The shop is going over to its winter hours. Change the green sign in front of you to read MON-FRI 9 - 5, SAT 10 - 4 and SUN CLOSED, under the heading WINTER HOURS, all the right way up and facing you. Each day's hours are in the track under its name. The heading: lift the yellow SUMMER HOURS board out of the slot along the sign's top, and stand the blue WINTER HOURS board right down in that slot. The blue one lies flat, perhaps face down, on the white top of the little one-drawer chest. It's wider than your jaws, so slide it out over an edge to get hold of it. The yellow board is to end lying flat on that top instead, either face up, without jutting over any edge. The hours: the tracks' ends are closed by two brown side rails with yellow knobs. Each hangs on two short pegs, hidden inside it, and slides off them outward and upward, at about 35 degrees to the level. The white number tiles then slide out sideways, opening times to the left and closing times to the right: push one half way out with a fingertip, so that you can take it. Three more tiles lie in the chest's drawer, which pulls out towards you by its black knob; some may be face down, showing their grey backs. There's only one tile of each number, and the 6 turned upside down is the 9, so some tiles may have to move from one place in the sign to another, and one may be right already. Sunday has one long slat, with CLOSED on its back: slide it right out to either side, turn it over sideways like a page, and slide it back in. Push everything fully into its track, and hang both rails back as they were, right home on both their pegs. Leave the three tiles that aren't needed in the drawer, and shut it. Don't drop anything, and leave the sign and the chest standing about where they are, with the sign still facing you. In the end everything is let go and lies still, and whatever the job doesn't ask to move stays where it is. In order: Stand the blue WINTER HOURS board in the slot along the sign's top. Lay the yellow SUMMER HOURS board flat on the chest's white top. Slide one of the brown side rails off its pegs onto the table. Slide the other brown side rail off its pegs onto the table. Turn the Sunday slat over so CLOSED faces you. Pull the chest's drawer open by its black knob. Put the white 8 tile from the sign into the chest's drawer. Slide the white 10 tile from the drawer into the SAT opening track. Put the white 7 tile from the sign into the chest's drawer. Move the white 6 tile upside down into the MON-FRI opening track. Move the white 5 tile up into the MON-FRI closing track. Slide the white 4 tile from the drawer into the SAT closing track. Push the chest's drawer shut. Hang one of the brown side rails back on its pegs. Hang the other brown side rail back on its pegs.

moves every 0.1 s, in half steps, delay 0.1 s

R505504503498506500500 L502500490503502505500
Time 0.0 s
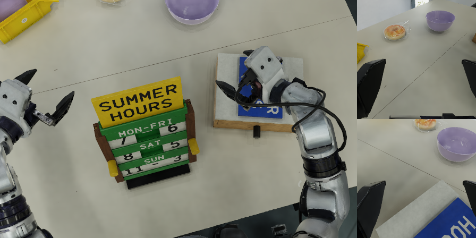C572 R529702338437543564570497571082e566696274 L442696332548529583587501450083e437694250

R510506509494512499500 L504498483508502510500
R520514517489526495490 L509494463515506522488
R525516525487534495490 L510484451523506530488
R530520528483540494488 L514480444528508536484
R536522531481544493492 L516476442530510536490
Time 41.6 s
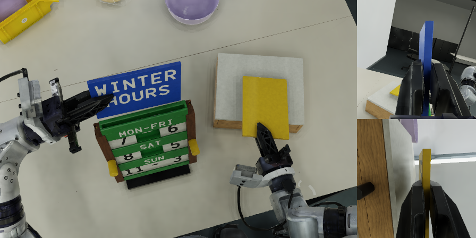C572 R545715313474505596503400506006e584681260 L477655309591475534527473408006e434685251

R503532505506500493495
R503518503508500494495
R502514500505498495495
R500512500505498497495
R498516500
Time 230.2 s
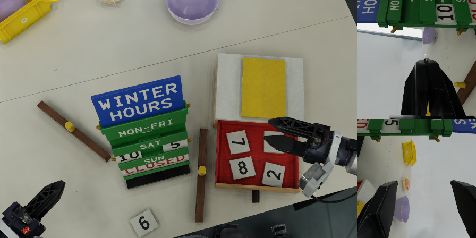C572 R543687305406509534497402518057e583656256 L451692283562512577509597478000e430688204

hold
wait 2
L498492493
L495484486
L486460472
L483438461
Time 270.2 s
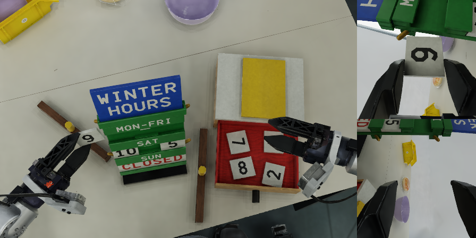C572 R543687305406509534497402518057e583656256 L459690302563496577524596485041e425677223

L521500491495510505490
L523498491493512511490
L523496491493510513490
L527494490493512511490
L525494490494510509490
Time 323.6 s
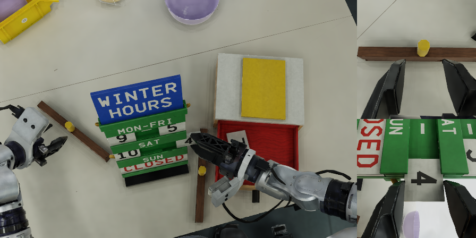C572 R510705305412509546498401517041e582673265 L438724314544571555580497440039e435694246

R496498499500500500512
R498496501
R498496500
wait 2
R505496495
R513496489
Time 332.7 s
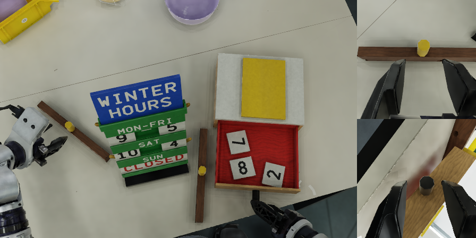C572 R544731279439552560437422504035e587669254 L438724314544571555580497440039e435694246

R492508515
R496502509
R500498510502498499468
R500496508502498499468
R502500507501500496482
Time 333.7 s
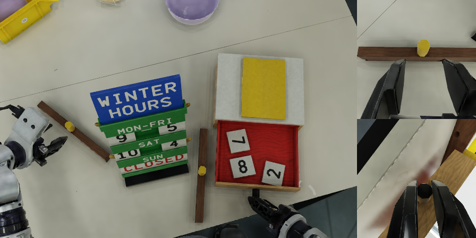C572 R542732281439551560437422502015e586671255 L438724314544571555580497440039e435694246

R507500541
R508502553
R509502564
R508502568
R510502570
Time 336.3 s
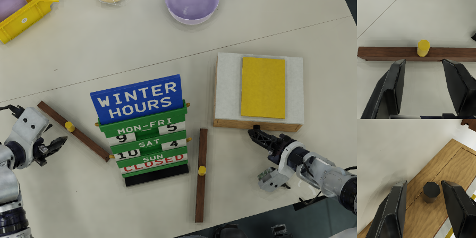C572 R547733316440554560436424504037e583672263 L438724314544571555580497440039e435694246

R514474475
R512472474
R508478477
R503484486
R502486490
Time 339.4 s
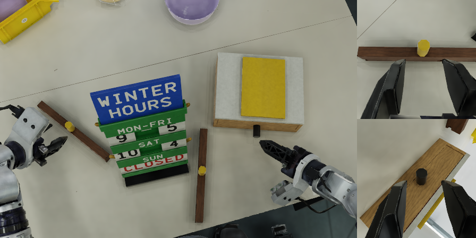C572 R551726309438551560437422502037e587686241 L438724314544571555580497440039e435694246

R513504497
R509504496
R505504497
R502504499
hold
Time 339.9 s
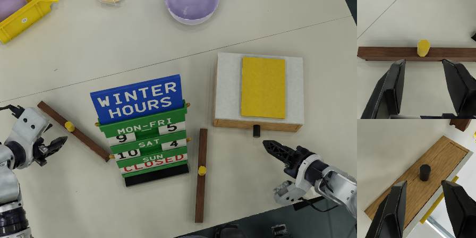C572 R552726309440553560436423503037e586691239 L438724314544571555580497440039e435694246

hold
hold
hold
hold
hold
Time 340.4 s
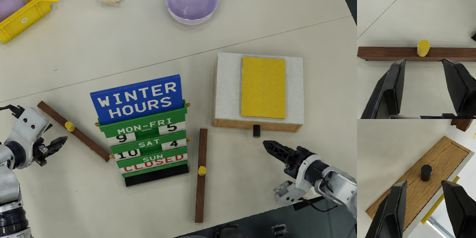C572 R552726309440553560436423503037e585692239 L438724314544571555580497440039e435694246

R496498499495502503500
R491498496490504506500
R482494491479510511500
R472492487470514515500
R466490486465518518500
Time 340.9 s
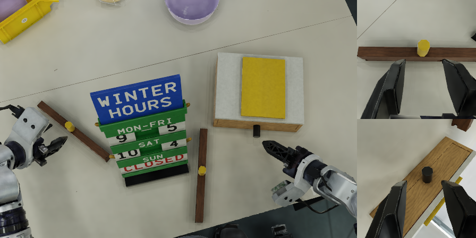C572 R551726308442557558439422515037e585692239 L438724314544571555580497440039e435694246

R464492485461518517500
R465492483461518517500
R465492481461518517500
R465494481460518519500
R465494481461518517500
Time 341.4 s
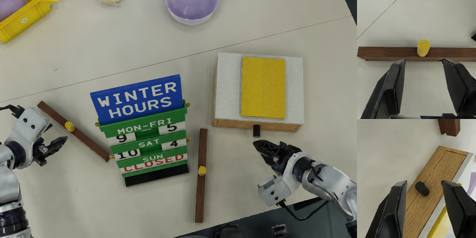C572 R545725306443565550452424544037e585692241 L438724314544571555580497440039e435694246

R467494482459518517500
R468496480459518517500
R468496480459518517500
R466496477459518517500
R466496477459518517500
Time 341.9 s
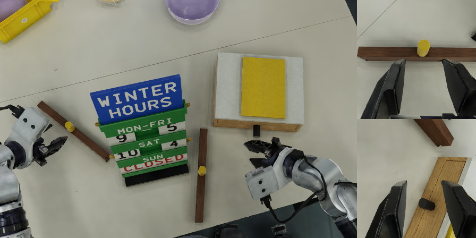C572 R539724303442571540469436570037e584693245 L438724314544571555580497440039e435694246

R466498477457518516500
R468498478457518516500
R468500478457518516500
R469500476457518516500
R469500476459518515500
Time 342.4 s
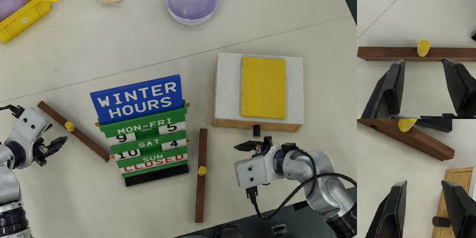C572 R533723300438574527487456589037e582695250 L438724314544571555580497440039e435694246

R469498476457518514500
R468498478460518513500
R478500482471512509500
R482504481475510508500
R483502484478508507500
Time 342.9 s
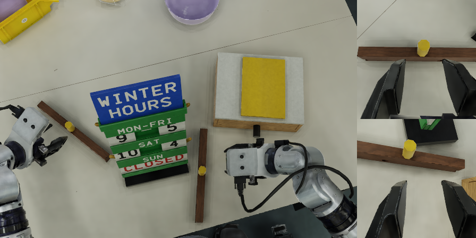C572 R528722297434573518502478597037e580697254 L438724314544571555580497440039e435694246

R481498487477508509500
R484500488480506505500
R484500488480506507500
R484500488480508507500
R484500488482508506500
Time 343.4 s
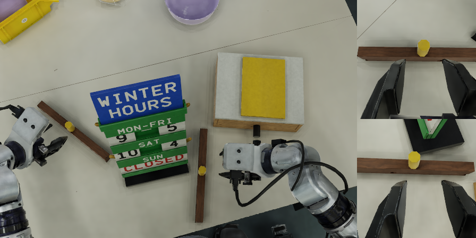C572 R525722295431571512509492599037e578698257 L438724314544571555580497440039e435694246

R492502492489504503500
R494500492
R495500495
R497500497
R497500497
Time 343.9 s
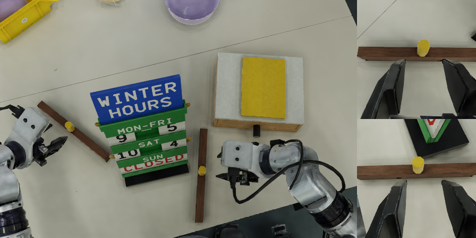C572 R524722294430571510512497599037e577699257 L438724314544571555580497440039e435694246

R497500497
R497502497
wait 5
R492504500 L505506505
R485510501 L508512510
R475520500 L515524516
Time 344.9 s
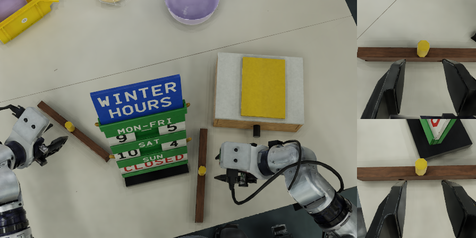C572 R522722293429570509510498599037e576700258 L439724315544570556580497440039e435695246

R473526500 L516528518500502500500
R475528502499500496500 L514528518
R487520503 L505518512
R491518504 L506516510
R493516502 L506514510
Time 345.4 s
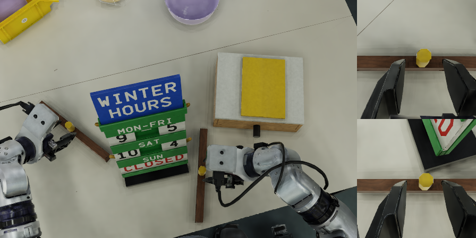C572 R517726293430571508509498600037e573702260 L441729318545570555579497439039e437696249

R491516504 L510514511
R493514504 L506512508
R490514506502502499494 L508512508500502502493
R490514506502502499494 L508514508500502502493
R493514504 L508514508
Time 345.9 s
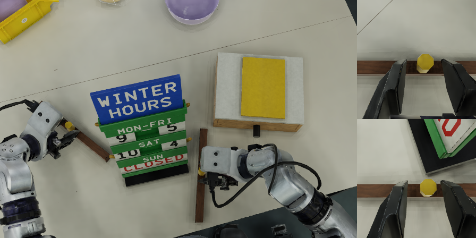C572 R514729293430571508510498600032e572703260 L443731320546570555579497439034e439696250

R497508505 L505508505
R499504504 L503504503
R501502504502500500468 L502502500500500502467
R501502504500500500468 L502502500500500502467
R501502502500500500482 L502502500500500502482
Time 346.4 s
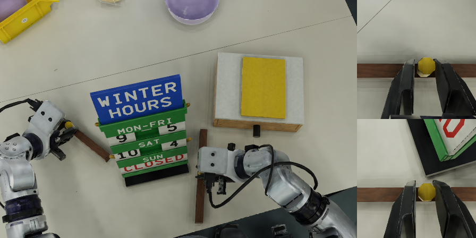C572 R514730293430571508509498600014e571704260 L443732321545570556579497439015e439696251

R503502503500502498486 L502504500498502500486
R501502502500502498486 L502504500498502500487
R502502500500502498486 L502504499498500500487
L502502499
hold
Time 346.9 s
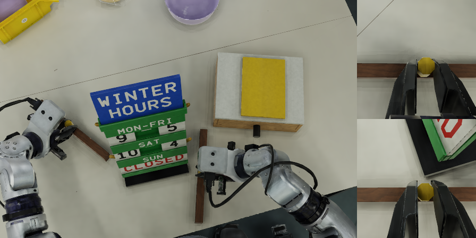C572 R514730293430571509510498599014e571704260 L443732321544570556580498439015e440696252

hold
hold
R500490500 L500492498
R502480500 L500482498
R502458500502498500490 L501462496502502500490
R500440502505496503490 L500444500505502503490
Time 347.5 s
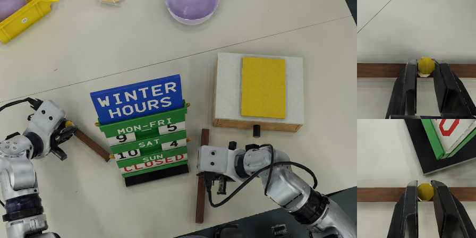C572 R515728294432572510511497599014e571703261 L444731320545571554579495439015e439696250

R501438504517494504490 L501440494518506511490
R505446505530494505490 L508448485525510514490
R506452510540490506490 L511450478537514517490
R507452514546488505490 L513448479543516519490
R509450521552490506490 L511446478546518522490
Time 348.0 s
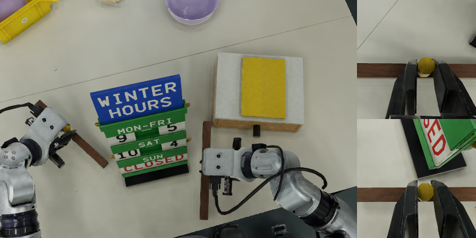C572 R516718294429568519506479598014e574701260 L445724315542568560574512434015e436698242

R509448521552490506490 L511444478548518522490
R511444521554490507490 L510444478548518522490
R513444522554490505490 L508444475548518522490
R516444520554490505490 L504444474546518523490
R518442521555490503490 L502446474546516523490
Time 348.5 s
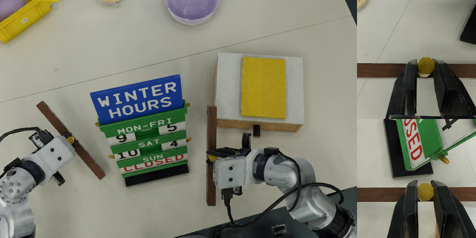C572 R519710298425556536502447585014e578700252 L448718309542556571560541432015e434703230

R516444520553488503490 L501448471547516526490
R514448520552490505490 L501448471547516526490
R504456515552490505490 L505448470547516526490
R497462512550490504490 L511450472545516525490
R488470507550490504490 L519452472545516525490
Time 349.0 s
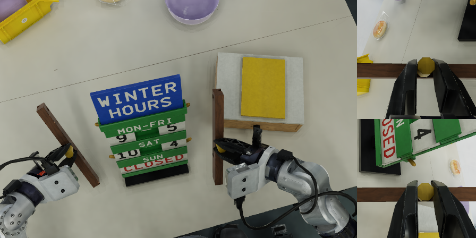C572 R521701302421538548498420560014e579701246 L449711302544541580543568441015e435704219

R482478506550490504490 L527454472545516525490
R473488502549490504490 L535456474545516525490
R466494496547488503490 L541458475541516524490
R475498494531492501490 L529468482529512515490
R481500493522492501490 L527474484525510514490
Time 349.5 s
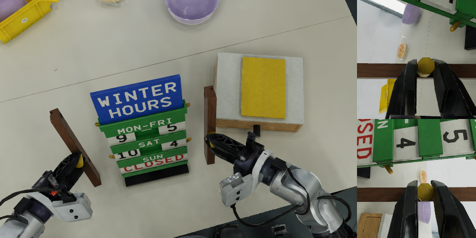C572 R516698303417518553498405530014e577704244 L457704297548526583524588458015e438706213

R484500496518494502490 L524478485524508512490
R484500496516494502490 L527478484524508512490
R484498496514496501490 L522480487520508511490
R489496495510496502490 L513484491513504507490
R493496496503496503490 L510488492511502505490
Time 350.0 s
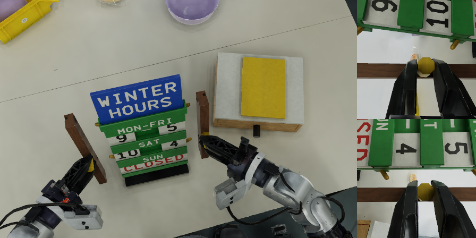C572 R514698303416513554497402519014e575706243 L462701295552520583514594469015e439707212

R497496497 L511488490511502505490
R497496497 L513488491513504505490
R497496495 L513486491513504505490
R497496495 L513486489513504505490
R497496497 L511488490509504504490
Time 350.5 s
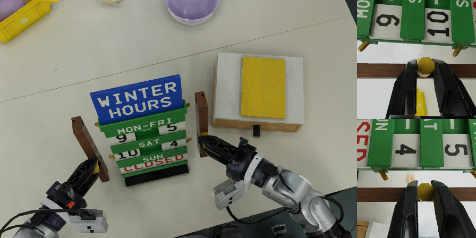C572 R514698303416512553497402518014e575706243 L464699294553516583510596475015e440708212

R499498498 L506492493506502501490
L501494496
L499494496
L499494496
L499494496
L499496498
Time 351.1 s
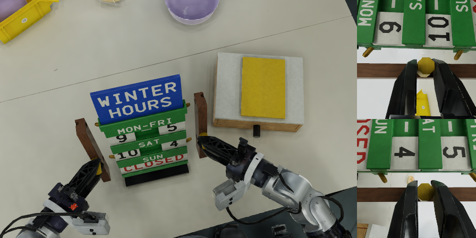C572 R514698303416512552498402518014e575706244 L465699294553515583509597477015e440708211

hold
hold
hold
hold
R498500500 L504500501502502500490
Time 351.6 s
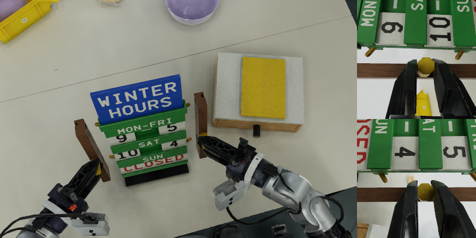C572 R514698303416512552498402519014e575706243 L465698293554514583509597478015e440708211

R494502499 L508502502
R491504496 L511504505501504502490
R489504495502500500490 L513508507501504504490
R489504495 L511508505
R490504498 L509510504
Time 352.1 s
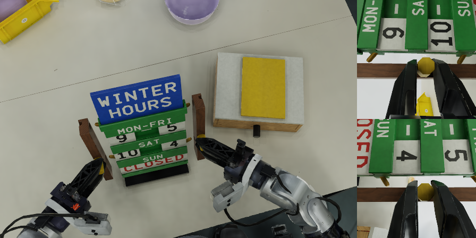C572 R512699302415511552498402519014e575707243 L467698294556513582508598479015e441709212

R490504498 L509510504
R490504498 L510510502
R490504498 L512508503
R490504498 L512508503
R488506499 L514510503
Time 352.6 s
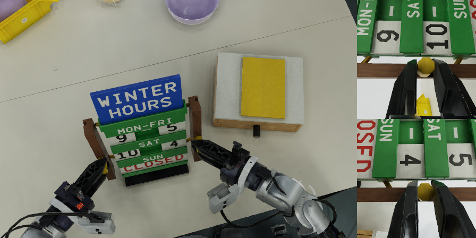C572 R511700302416511552498402519014e574708243 L468700294555514582508597479015e441709212

R488506499 L514510503
R490504498 L509506504
R494504499 L508504502
L506502501
L504502501
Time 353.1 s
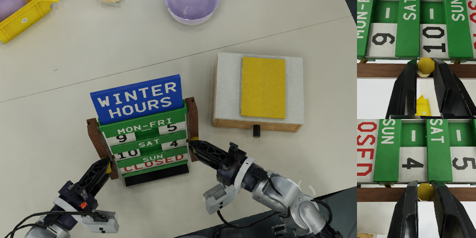C572 R510701302416511552498402518014e573708243 L469701295555514582508597479015e442710212

L504502501
L504502501
L504502501
hold
hold
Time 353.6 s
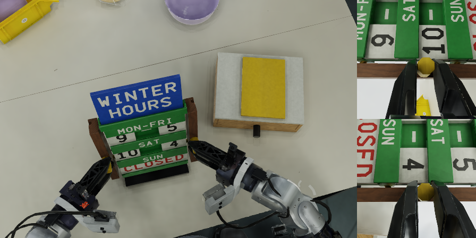C572 R509701302415511552498402518014e573708243 L470701295555514582507597479015e442710213

hold
hold
R498502500 L504502501
R494506499 L508506502
R492508498 L510508502
R490508498 L508508502
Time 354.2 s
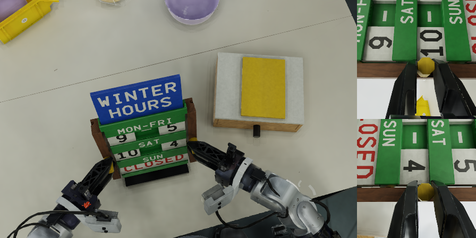C572 R508702301415511552498402518014e572709243 L471702295556514582507597479015e443711213

R494504499 L506504501
R496502499
R499502498500500500524 L502500500502498500525
R499502498500500500524 L502500500502500499525
R500502500500500500519 L500502500500500500519
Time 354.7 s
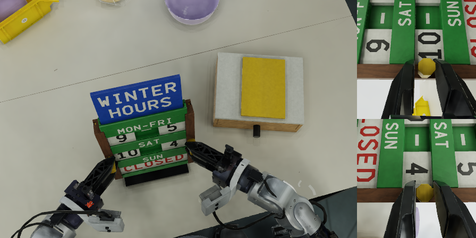C572 R508702301415511552499402518034e571709243 L472702295555513582507598480036e443711213

L498504500
L498504500
hold
hold
R510500494 L494500490
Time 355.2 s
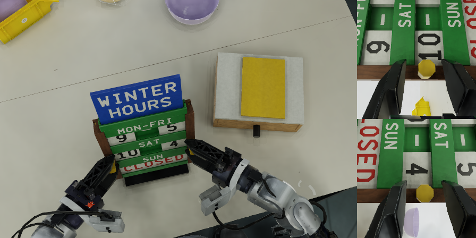C572 R508702301415511552499402518037e572709242 L472702295556513582506598480038e443711212

R519498488 L488498483
R533492481502500500515 L477492470502500499515
R537484476503500503515 L474486465504500499515
R536484478501500502508 L474484465504500499509
R529482480 L478484472
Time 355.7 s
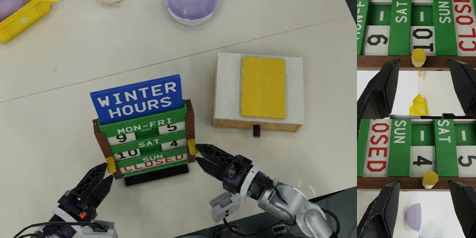C572 R514703297416512553497402519051e575706237 L467703289555515582507597478052e443709207

R517484490 L485486484
R513488491503498503508 L487488487502500499508
R514490491501498502508 L487492487502500499508
R517494490 L485494484
R518494492e500496484 L487492487
